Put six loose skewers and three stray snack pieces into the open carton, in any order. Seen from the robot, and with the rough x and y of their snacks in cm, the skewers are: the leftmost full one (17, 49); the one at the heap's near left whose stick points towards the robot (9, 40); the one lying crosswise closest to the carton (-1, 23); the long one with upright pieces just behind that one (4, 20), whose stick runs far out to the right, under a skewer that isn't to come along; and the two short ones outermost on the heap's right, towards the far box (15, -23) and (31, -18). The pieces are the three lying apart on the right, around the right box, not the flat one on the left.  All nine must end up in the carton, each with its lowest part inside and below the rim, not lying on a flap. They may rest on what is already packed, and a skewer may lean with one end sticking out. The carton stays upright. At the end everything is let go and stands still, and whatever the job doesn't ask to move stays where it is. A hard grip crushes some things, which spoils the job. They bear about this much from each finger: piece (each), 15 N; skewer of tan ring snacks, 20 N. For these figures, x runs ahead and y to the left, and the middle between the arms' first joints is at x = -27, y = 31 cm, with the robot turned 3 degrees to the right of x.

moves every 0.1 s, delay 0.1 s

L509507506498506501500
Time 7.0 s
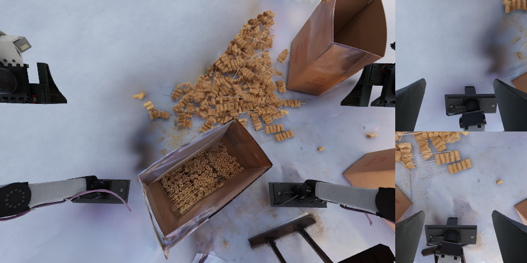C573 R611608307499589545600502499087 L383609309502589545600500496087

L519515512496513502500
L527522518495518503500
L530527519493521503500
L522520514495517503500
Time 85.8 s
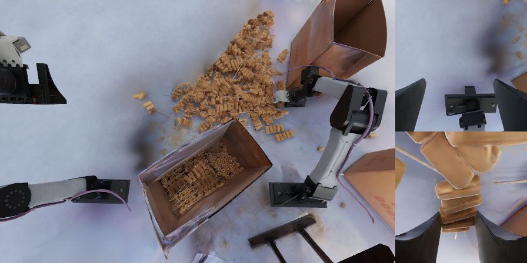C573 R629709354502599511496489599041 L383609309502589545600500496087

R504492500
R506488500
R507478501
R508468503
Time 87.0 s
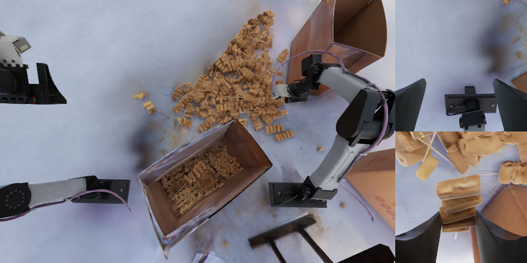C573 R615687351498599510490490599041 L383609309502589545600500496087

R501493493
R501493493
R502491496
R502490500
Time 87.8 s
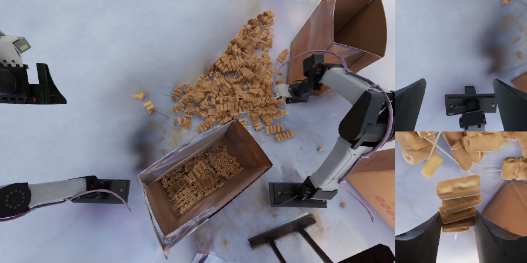C573 R615685349498599511492489599041 L383609309502589545600500496087

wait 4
R491492496
R482483492499499501500
R469469486500498502500
R457457486502496502500
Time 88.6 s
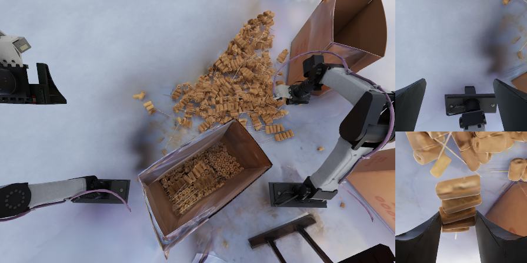C573 R614684346498600508493492599041 L383609309502589545600500496087

R449451483503496503500
R447452481503496504500
R447455477503497505500
R448457475502497505500
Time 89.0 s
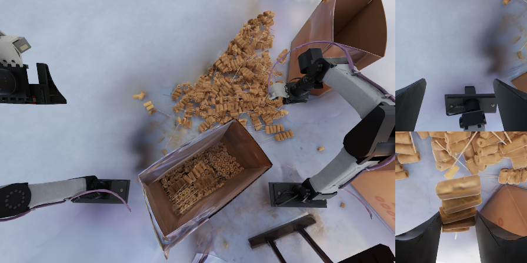C573 R599667339496600509487491599041 L383609309502589545600500496087

R448457473502498506500
R448457474503498506500
R448456475504498506500
R447454475505497506500
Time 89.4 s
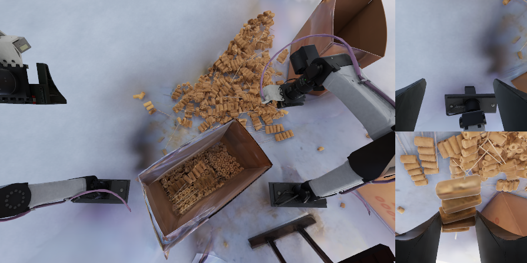C573 R584654328493599508483490598041 L383609309502589545600500496087

R447452475506497507500
R448451473507497508500
R448452471507498508500
R449454469506498508500
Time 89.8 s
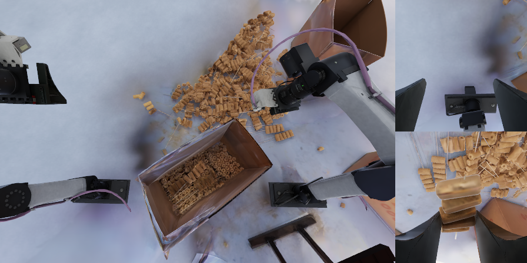C573 R569640318488599511478486597041 L383609309502589545600500496087

R454461472505498508500
R460467475505499507500
R465471477504499507500
R474478484503500505500
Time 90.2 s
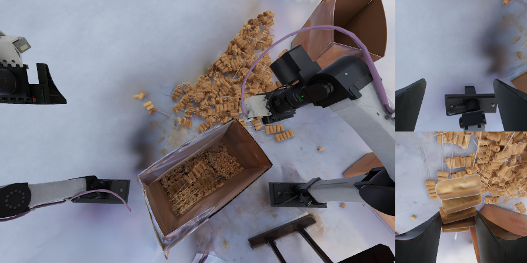C573 R555629307482597514474481595041 L383609309502589545600500496087

R474478484503500505500
R471478481504499505500
R466476476504498505500
R475480483504499504500
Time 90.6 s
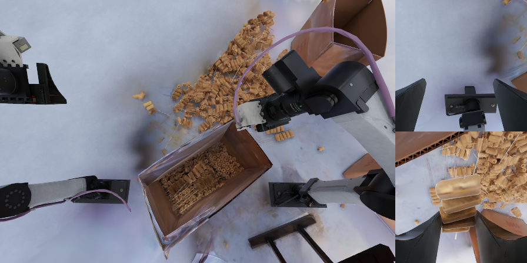C573 R547624300479597515473479594041 L383609309502589545600500496087

R475481483504499505500
R472483480504499504500
R467482474504498505500
R474485482504499504500
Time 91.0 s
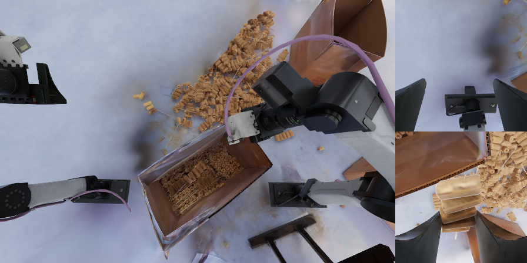C573 R539619292475595516470476592041 L383609309502589545600500496087

R474489482503500504500
R471491480503499503500
R465492474503498504500
R472495482502499503500
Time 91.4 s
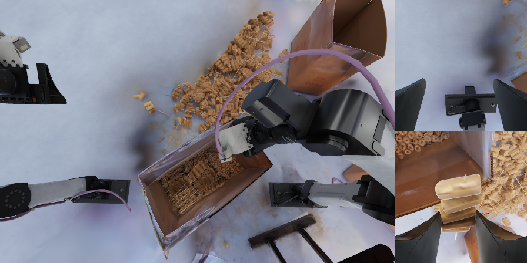C573 R531616284471594518467473591041 L383609309502589545600500496087

R470502483502500502500
R466506482502499502500
R459508476502498502500
R469507483
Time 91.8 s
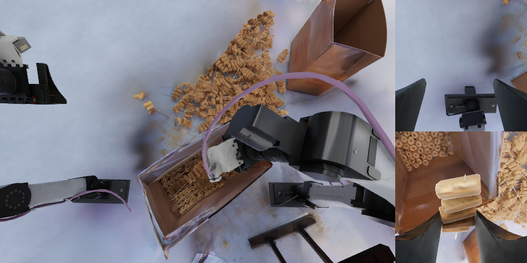C573 R523616275468593517465471589041 L383609309502589545600500496087

R472516488501500501500
R472524490
R472536486500499498500
R482529488499499497500
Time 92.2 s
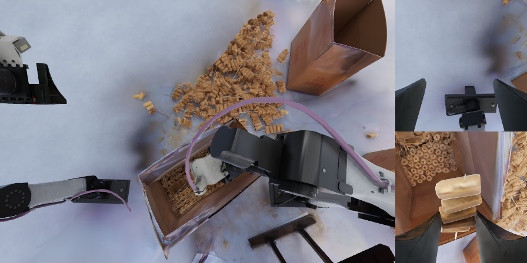C573 R515621270466592517464470588041 L383609309502589545600500496087

R485532493499499497500
R487540496499499496500
R488548494499499495500
R490536494499499496500
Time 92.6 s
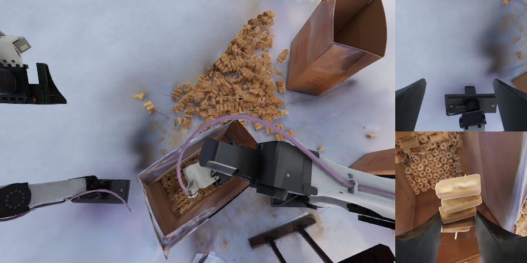C573 R512631268468593516463472589041 L383609309502589545600500496087

R493536496499499496500
R492540498499498497500
R495549497498498496500
R496537497498498496500
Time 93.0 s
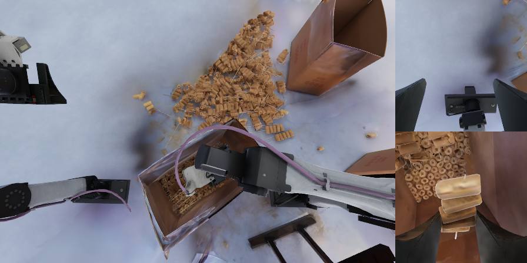C573 R511643268470594515462474589041 L383609309502589545600500496087

R498537498498498496500
R496541499498498497500
R498550499497497496500
R499541499497497495500
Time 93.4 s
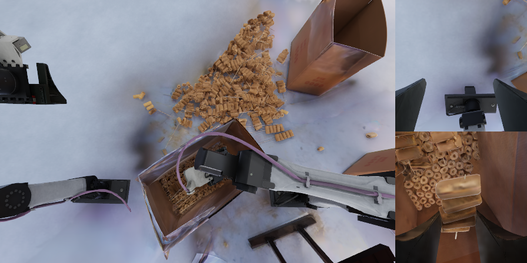C573 R511653267471595514462475589041 L383609309502589545600500496087

R501541501497498495500
R499541502497498497500
R500542502497498497500
R502539501497497496500
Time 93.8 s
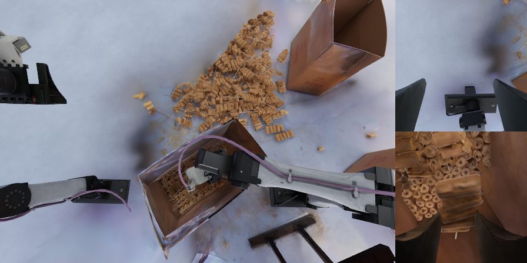C573 R512665268473596512461478589041 L383609309502589545600500496087

R501533500498497496500
R500528500498497497500
R499525501498498498500
R499522501498498498500
